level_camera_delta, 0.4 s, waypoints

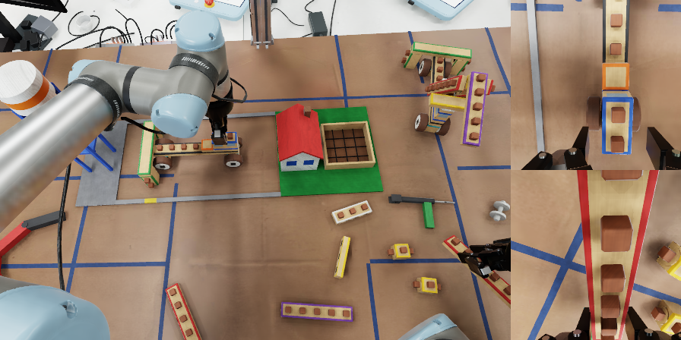R 427 753 125, -25 94 22, -88 -13 -45, 31. L -117 695 414, -3 100 0, -3 0 100, 53. Camera 828, -5 91 41, 100 5 0

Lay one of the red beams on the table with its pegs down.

R368463532442514494469 L512413426523463482502
